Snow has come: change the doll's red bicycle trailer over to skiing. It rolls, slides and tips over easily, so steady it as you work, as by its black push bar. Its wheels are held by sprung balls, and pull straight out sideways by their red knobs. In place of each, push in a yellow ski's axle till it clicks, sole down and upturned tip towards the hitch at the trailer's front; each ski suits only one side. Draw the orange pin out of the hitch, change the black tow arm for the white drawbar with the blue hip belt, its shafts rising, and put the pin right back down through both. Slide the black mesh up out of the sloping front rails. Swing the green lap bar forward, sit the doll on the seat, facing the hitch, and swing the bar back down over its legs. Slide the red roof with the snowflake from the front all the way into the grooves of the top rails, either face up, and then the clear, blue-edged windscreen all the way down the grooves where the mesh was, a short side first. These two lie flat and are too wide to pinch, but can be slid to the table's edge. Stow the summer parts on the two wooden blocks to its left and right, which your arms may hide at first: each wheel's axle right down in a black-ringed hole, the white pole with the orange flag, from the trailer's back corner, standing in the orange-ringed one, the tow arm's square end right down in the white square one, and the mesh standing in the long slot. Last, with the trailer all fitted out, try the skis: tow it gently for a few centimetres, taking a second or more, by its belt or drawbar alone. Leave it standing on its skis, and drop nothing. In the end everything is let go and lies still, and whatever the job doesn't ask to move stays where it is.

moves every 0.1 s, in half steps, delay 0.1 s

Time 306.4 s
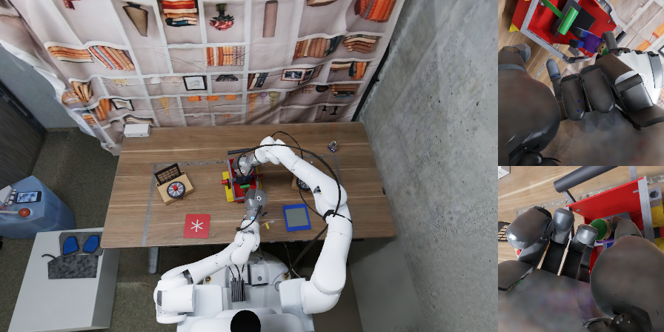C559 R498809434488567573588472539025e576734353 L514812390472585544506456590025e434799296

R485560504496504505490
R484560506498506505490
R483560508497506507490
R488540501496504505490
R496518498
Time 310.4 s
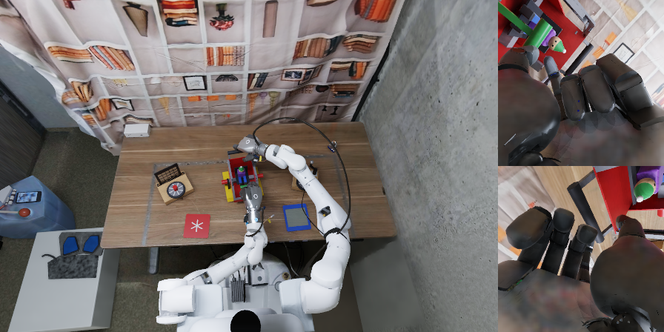C559 R496799445484596524550529418038e583762341 L505819408453565560488428569010e452801293

R490496548473556541500
R491496526483532523500
R491498505494508508500
R496494500
R499496502
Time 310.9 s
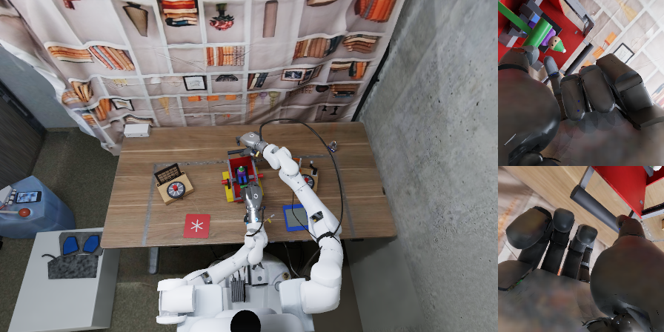C559 R495799452471594517519523404038e577769339 L505819408453565560487428569010e452801293

R497496501
R497496501
R497496501
R500496500
R500496500
hold
R495512502
R490526507
R486544507
R483554508
R488534503
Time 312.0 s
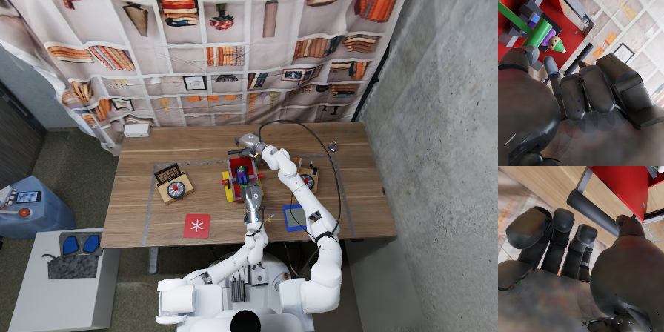C559 R493804454470594517518523405038e575769340 L505819408453565560487428569010e452801293

R496514500
hold
hold
R500500500502502501460
R500500500502502501460
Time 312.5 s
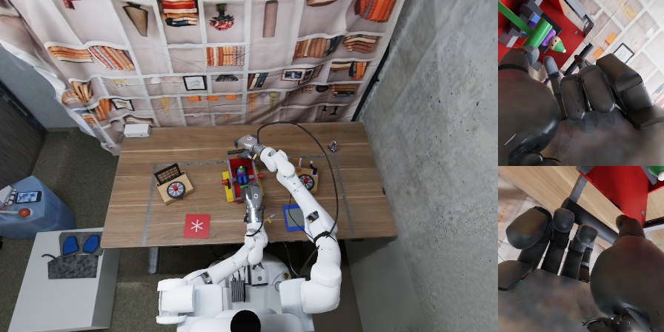C559 R492808454470594517518523404028e574769340 L505819408453565560487428569010e452801293

R498500499500500500486
R498500499500500500486
R500500500500500500486
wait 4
L493514512
L482528525
L480524535492500499500
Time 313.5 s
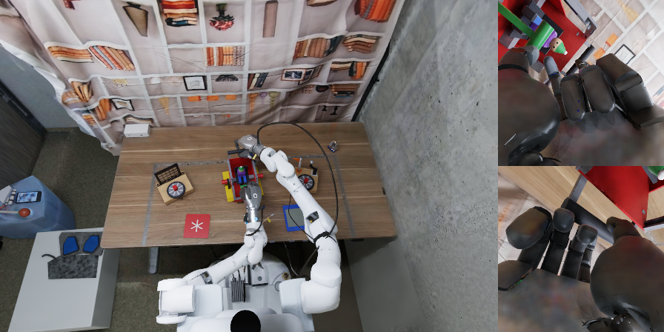C559 R492807454470594517518523404017e574770340 L504821409454566559487429569010e452801294

L485514539483500499500
L489504541479500497500
L489506541476500496500
L489510539476500496500
L488514536475500498500
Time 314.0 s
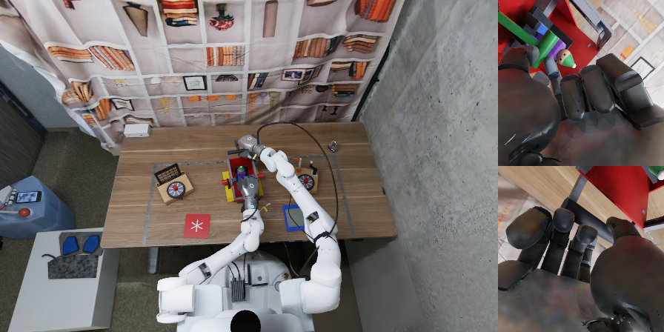C559 R492807454470594517518523404017e574770340 L501825419457577547484442580010e450798301

L487518534475500498500
L488520532474500495500
L500492509490500498500
L513464486505500502500
L516470483506502501500
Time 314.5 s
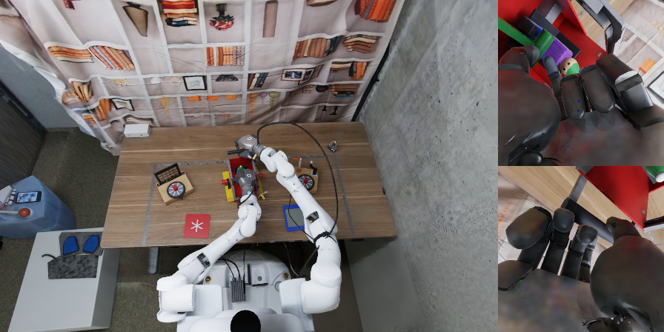C559 R492807454470594517518523404017e574770340 L500827424458584534483456588010e450795308

L511496490
L502502496
L499504497
L499504497
hold
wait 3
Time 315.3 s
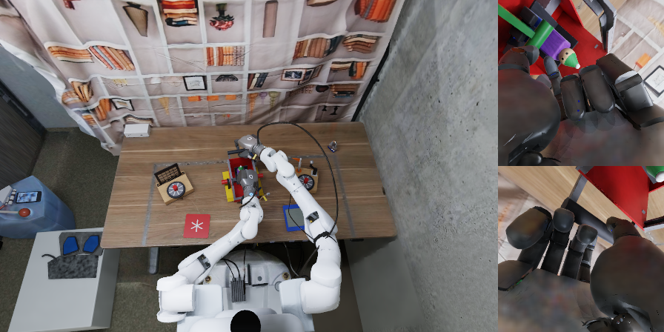C559 R492807454470594517518523404017e574770340 L502824422459584535483455588010e450796307

hold
hold
hold
L513470481505500502530
L528442462509500504530
L525422443507500499515
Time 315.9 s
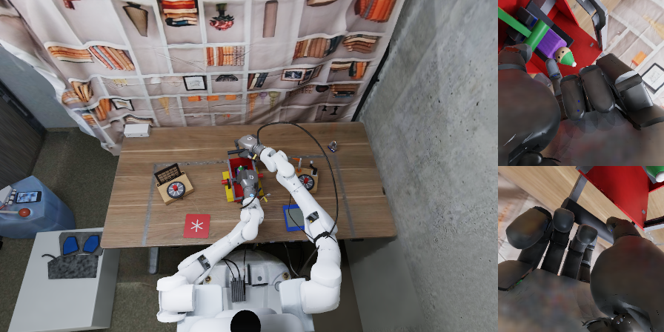C559 R492807454470594517518523404017e574770339 L502821420457582537484452586029e449796306

L511416435503502497500
R511500500500506500490 L489410432
R521500503500512500490 L474410430e480518456
R527500503500516500490 L468406429e490520448
R530500502500516500490 L464408427
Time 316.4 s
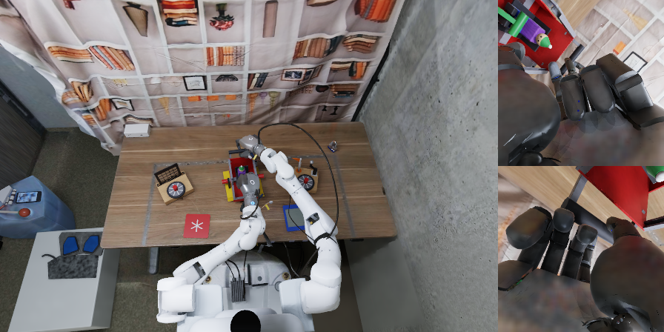C559 R494807455471594519513523404017e574771338 L501800404456581540486450585036e445799301

R530500500500516500490 L463404431
R530502500500516500490 L463404431e511512459
R529502499500516500490 L479440458e530516452
R529500499500516500490 L492482483
R528500497500516500490 L496502498
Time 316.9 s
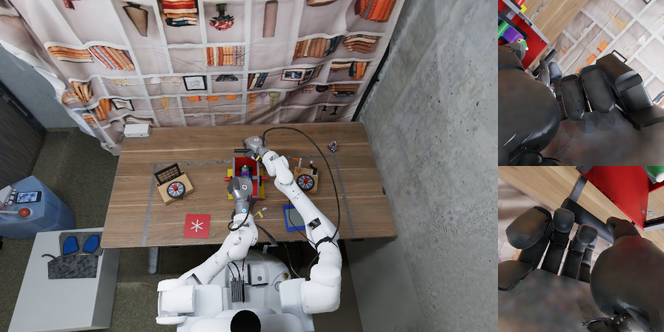C559 R501807455474594523499523403017e576775335 L494782390457581540485450585036e446802291

R528502497500516500490 Le532508466
R528502497500514500490 Le541508457
R528502495500514500490 L499504497
R519502497500510500490 L496504500
R508502497 Le512502488
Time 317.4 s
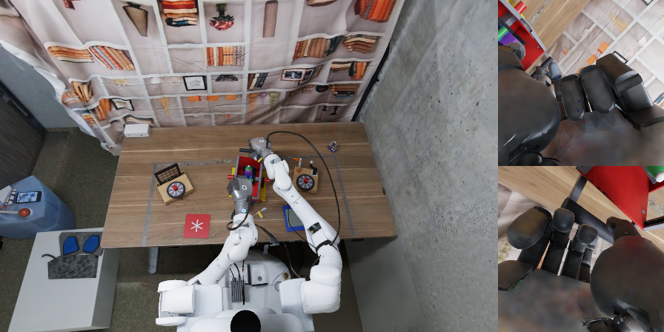C559 R508807455477594526487523404017e577778332 L494782390457581540485450585036e451803285

Le513502490
hold
hold
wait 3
L501500472
L505500443
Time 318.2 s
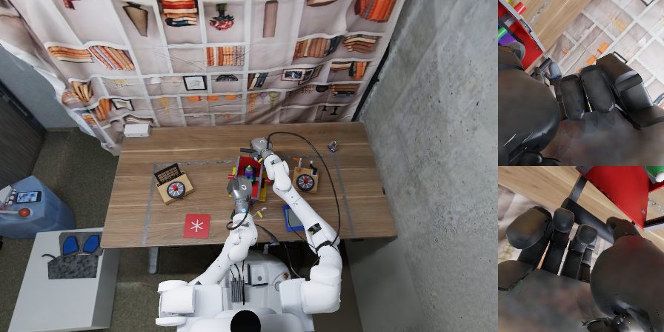C559 R508807454478594526486524404017e577778331 L493781389457581540484450585036e453803283

L512504433e523504418
L512506438e531502409
L509508460
L505506485
hold
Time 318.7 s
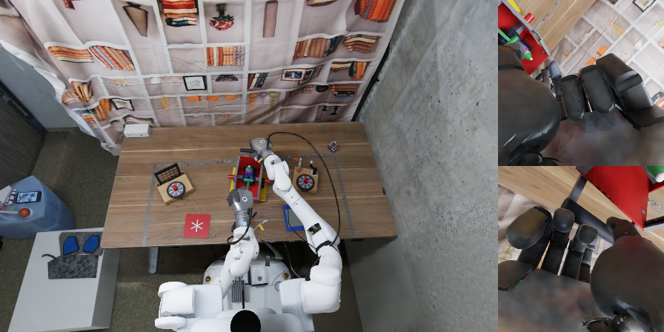C559 R508807454478594526486524404017e577778331 L494782377457581540484450585036e456804269

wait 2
L503502499e500500500
L506504501500502500500e498500499
L511508500498506499500e495500498
L517514501498508499500e493500497
L516516503499510497500e486502496
L521522503497512497500e485502495
